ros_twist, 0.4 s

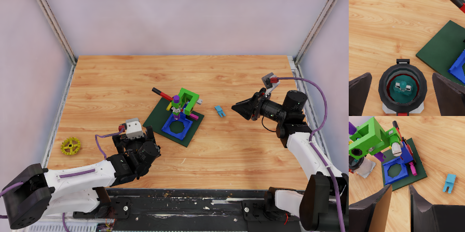R 321 -184 214, 60 78 -18, 68 -62 -40, 26. L 247 192 126, 94 25 -25, 26 -97 0, 86. Camera -172 22 954, 52 2 -86, 1 -100 -2

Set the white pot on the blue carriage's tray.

right_twist: {linear: {x: 0.000, y: 0.000, z: 0.000}, angular: {x: 0.00, y: 0.00, z: 0.00}}
right_gripper: {position: 0.027}
left_twist: {linear: {x: 0.000, y: 0.002, z: -0.045}, angular: {x: 0.01, y: 0.00, z: 0.00}}
left_gripper: {position: 0.088}
